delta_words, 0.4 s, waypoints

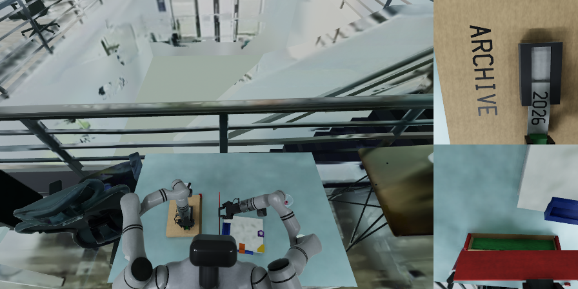R -5 1057 390, -76 65 5, -1 7 -100, 35. L -196 1157 345, -1 97 -25, 100 0 -2, 20. Camera 1233, -2 78 62, 100 3 0

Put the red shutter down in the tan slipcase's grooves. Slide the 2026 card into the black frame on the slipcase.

R left 30 down 7 away 15 tipaway 0 close 35 L right 2 away 1 tipnear 1 ccw 1 close 2
